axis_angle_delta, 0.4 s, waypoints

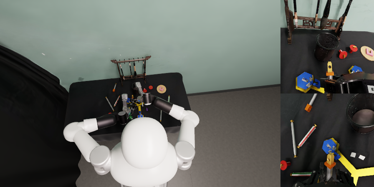R 499 64 122, 36 47 -80, 26 -88 -40, 26. L 468 67 108, 72 -28 -64, -15 -96 25, 12. Camera 0 -2 1267, 44 0 -90, -5 -100 -2

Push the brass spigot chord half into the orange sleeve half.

right position: 0.0 0.1 -0.2; rotation: 0.53 0.79 0.32 0.1; gripper: 2.2
left position: 0.0 0.0 0.0; gripper: 0.0
